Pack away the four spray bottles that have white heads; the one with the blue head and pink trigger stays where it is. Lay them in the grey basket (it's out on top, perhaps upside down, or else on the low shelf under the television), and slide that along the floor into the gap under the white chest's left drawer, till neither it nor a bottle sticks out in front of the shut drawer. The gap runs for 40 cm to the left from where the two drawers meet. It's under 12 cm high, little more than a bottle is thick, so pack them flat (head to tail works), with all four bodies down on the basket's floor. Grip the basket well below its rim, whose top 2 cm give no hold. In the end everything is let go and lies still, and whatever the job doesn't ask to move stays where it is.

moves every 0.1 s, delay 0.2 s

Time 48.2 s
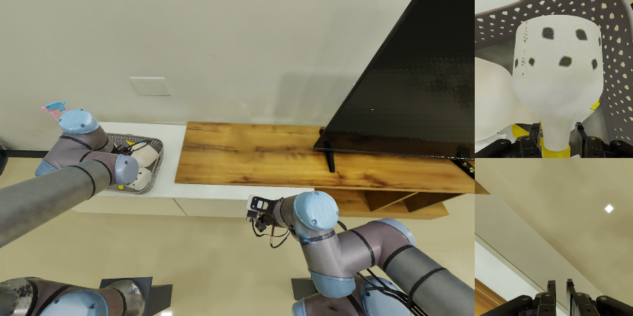C558 R528669295479595523428500431014 L386675340484598507462500407042

L504421500501504500500
L496422504504518502482
L488428509507531504482
L480442512510548506482
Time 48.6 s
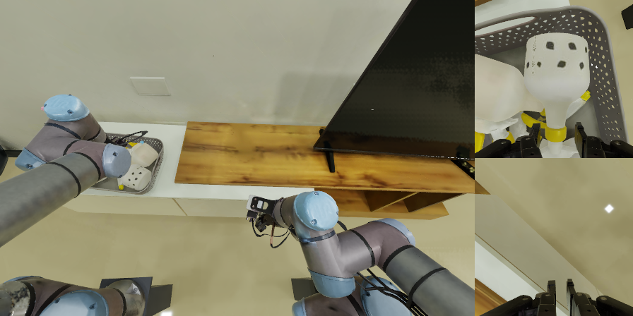C558 R528669295479595523428500431014 L387657340484598509457501410042

L473455514513559507490
L469469510514568508495
L467480504515572509500
L465491495516575510500
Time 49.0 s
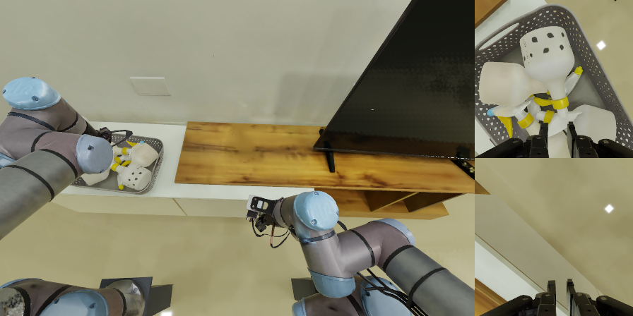C558 R528669295479595523428500431014 L381645343487596525422505437024

L464498486517577510500
L465505479518579510500
L465509473519581510500
L467513467520584510500
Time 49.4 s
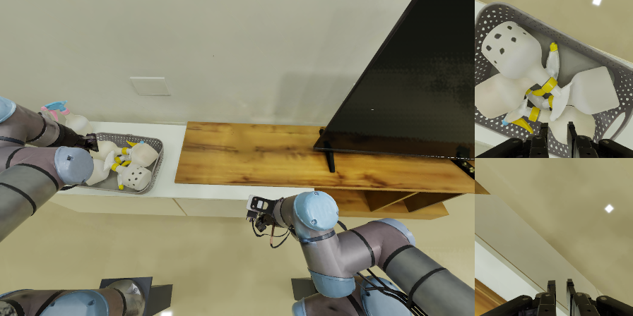C558 R528669295479595523428500431014 L374644342499592539401504489024

L469517463521587510500
L471521459522590510500
L473524456523593510500
L474526453524596510500
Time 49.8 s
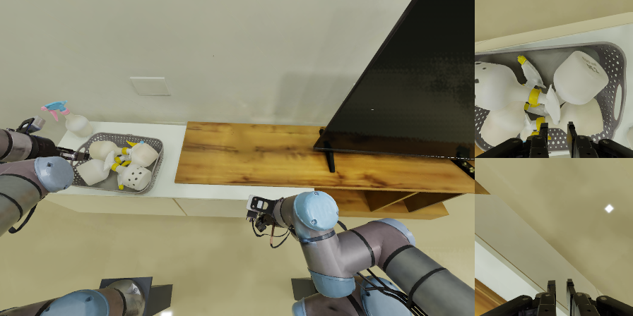C558 R528669295479595523428500431014 L368647336517588544409497541024

L475527451525600510500
L476527450525599509500
L476527450525598509500
L479525454523590507500
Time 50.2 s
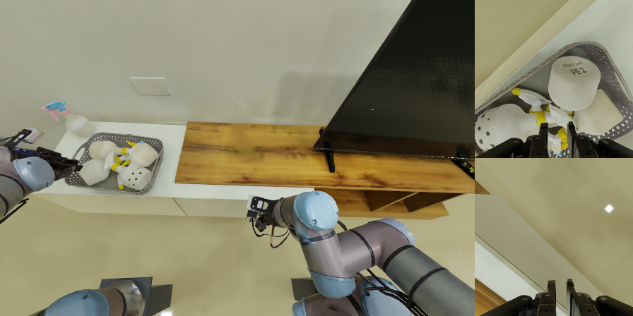C558 R528669295479595523428500431014 L364652328534586539442487580024

L481522458521581506500
L484517466518566504500
L488513473515552502500
L492508481511537500500
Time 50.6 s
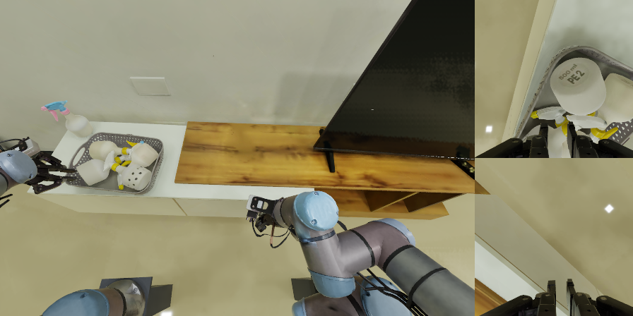C558 R528669295479595523428500431014 L361656322546584529483477596024

L495505488507523500500
L497502494504512499500
L499501497502506500500
hold
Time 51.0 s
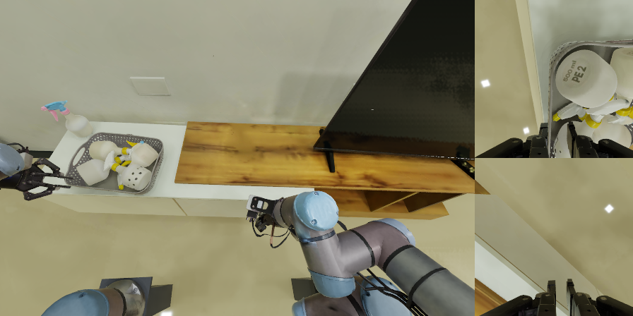C558 R528669295479595523428500431014 L359658317553582521512468594024

hold
hold
hold
hold
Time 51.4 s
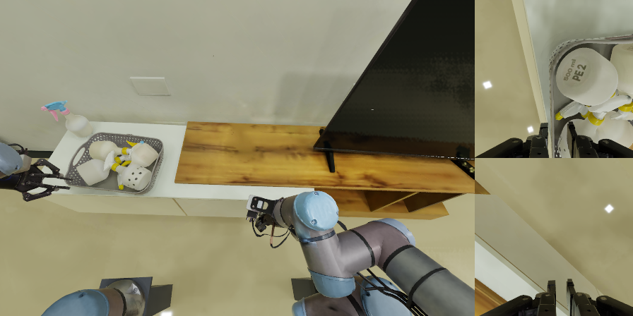C558 R528669295479595523428500431014 L359658317553582521514467593024

L505506501
L510513502500498500500
L521526503
L531538505
L534542506500498499500
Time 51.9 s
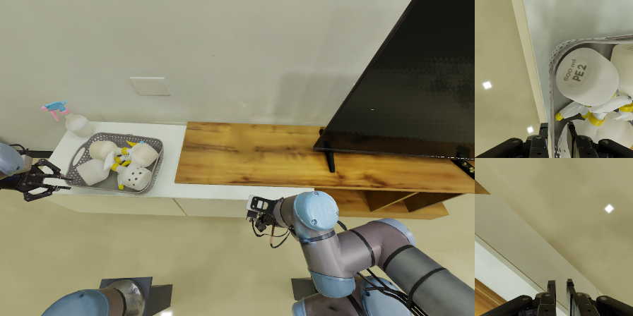C558 R528669295479595523428500431014 L360659317553582521514467593024

L534543507
L532541508
L529540508
L526536508
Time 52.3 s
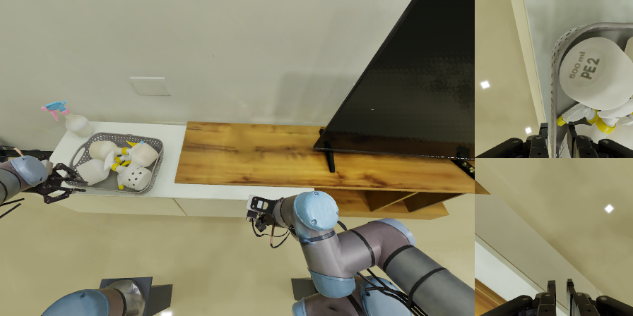C558 R528669295479595523428500431014 L368669319553582522512467594024

L523532507
L517523505500500500476
L512515504500500500476
L507509502500500500476
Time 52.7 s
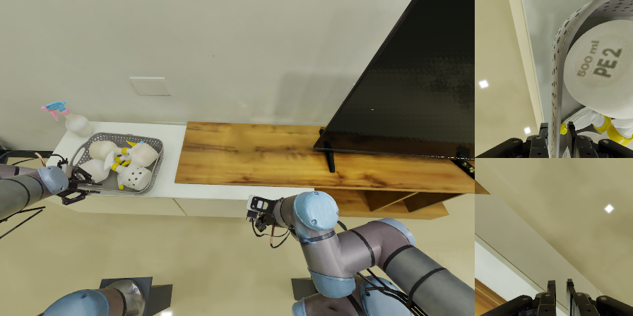C558 R528669295479595523428500431014 L374678321553582522512467594024

L504505501
L503503500500500500491
L502502500
L501492499498500500500
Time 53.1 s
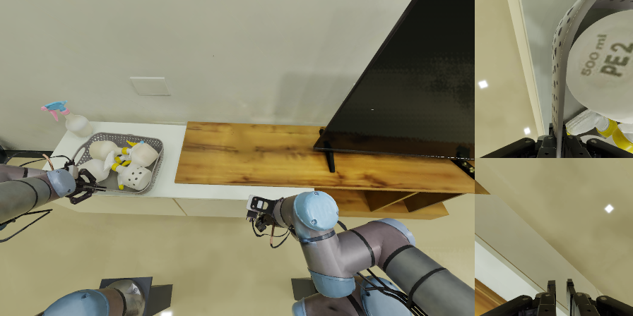C558 R528669295479595523428500431014 L375680322553582522512467594005

L500483498
L487476484497499500496
L474470471498498500496
L456473451498496500496
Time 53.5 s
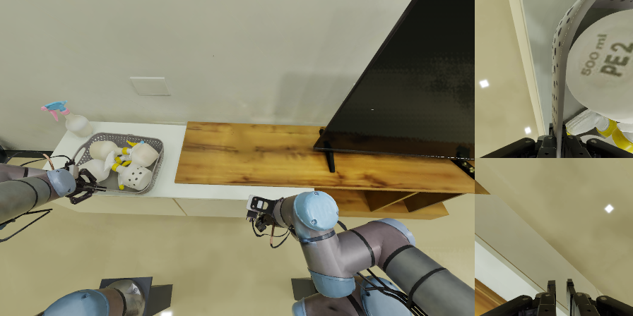C558 R528669295479595523428500431014 L375678321553582521512468594005

L442478435499495500496
L435484421500495500496
L431488413500495500496
L433491406500495500496
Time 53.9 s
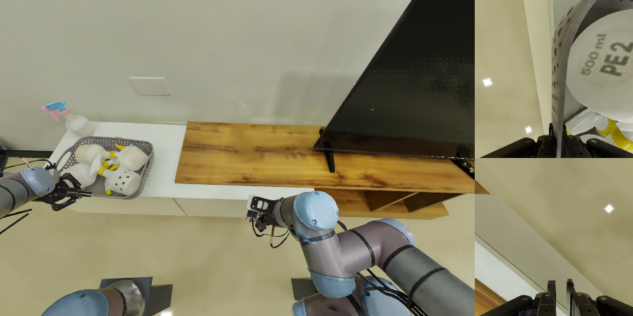C558 R528669295479595523428500431014 L364672309552582521509470595005

L435492402500495500496
L440494398501496500496
L445495395501497500496
L449501394501497500496
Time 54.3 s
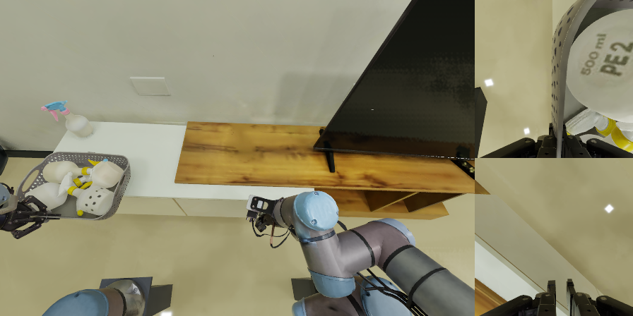C558 R528669295479595523428500431014 L348671286552583523505470595005

L453506393
L467533411
L480557429
L495581454
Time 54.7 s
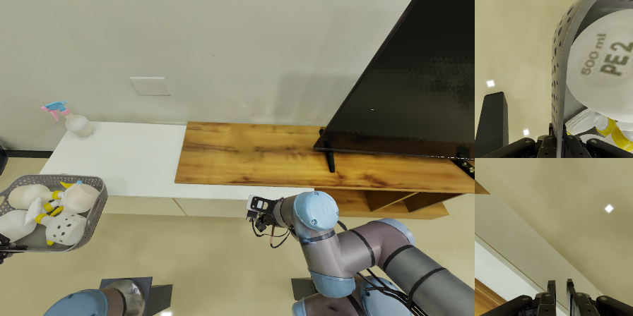C558 R528669295479595523428500431014 L335673259551582525503470595005

L507598473
L517607486
L524612494
L531612497
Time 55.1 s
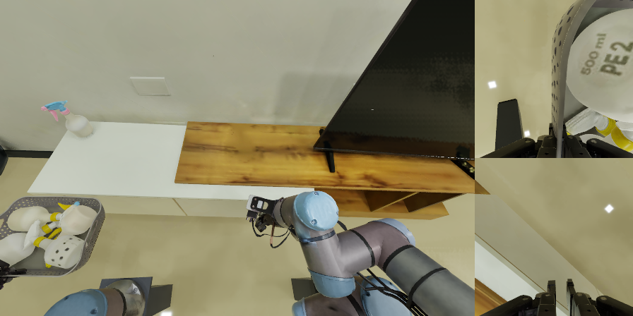C558 R528669295479595523428500431014 L335692251551582525503470595005

L536612500
L541610501
L544609502
L547608502
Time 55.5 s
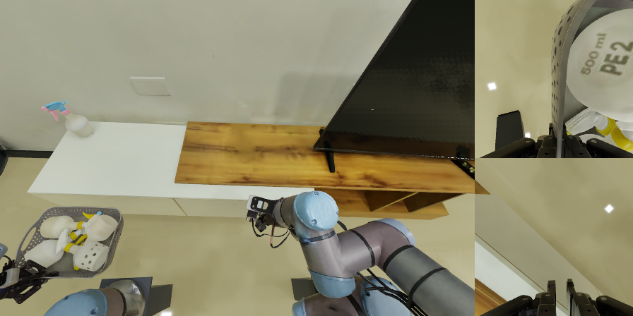C558 R528669295479595523428500431014 L343723250551582525503470595005

L549608501
L550607501
L551607501
L548600501
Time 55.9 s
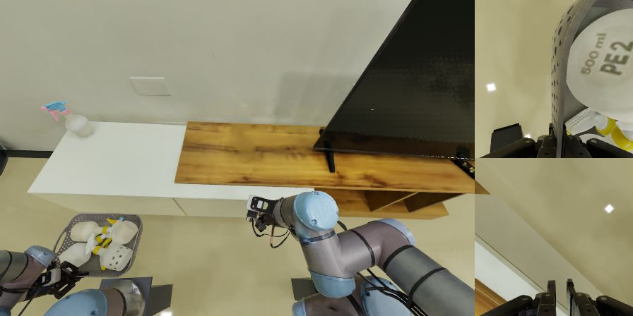C558 R528669295479595523428500431014 L352746251551582525503470595005

L545594501
L537577501
L530562501
L520541501
